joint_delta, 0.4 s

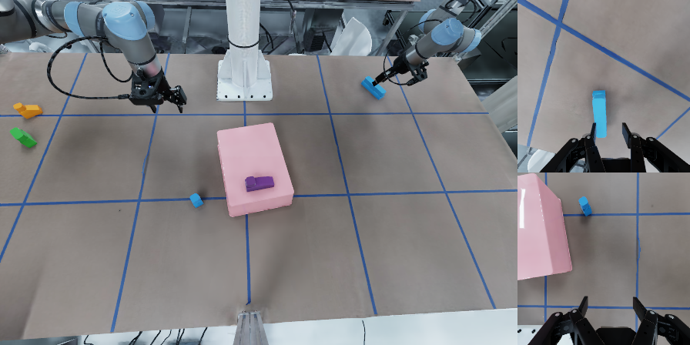R joints 32 -78 129 -100 111 67, 329 -274 172, 0 0 -100, -1 -100 0, 87. L joints -14 -48 -106 -169 -117 -110, 84 626 77, -29 -17 -94, 46 -89 2, 54. Camera 861 -12 789, -42 6 -91, 5 100 5

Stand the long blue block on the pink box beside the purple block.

R500500500500500500501 L505516508474497475501
